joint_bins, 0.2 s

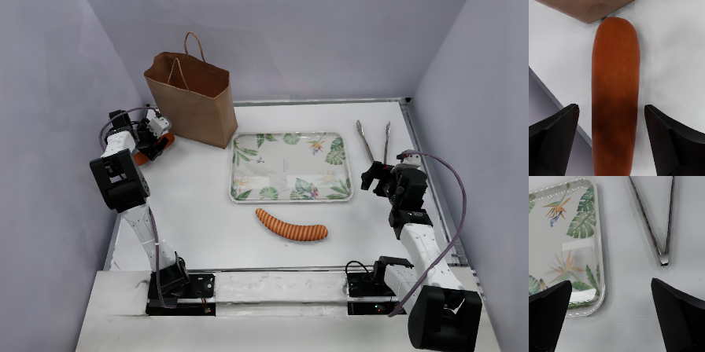R joints -8 51 23 4 -8 11, 306 -316 144, 91 2 -41, -8 -97 -22, 83. L joints 23 127 97 -27 27 65, 515 473 49, 62 -24 -75, -65 -69 -32, 70. Camera -162 32 969, 50 1 -87, -1 -100 -2

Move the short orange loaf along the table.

128 128 128 128 128 128 255 128 130 128 130 128 128 212
